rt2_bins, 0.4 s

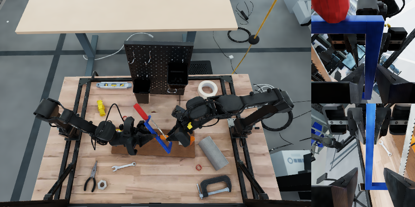R -106 -67 314, -31 77 -56, 72 -18 -66, 35. L -96 -6 308, 2 -96 29, -73 19 66, 13. Camera -314 -31 1029, 45 2 -89, 0 -100 -3

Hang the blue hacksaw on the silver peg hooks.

0 130 122 131 128 127 128 140 133 125 121 132 139 113 255
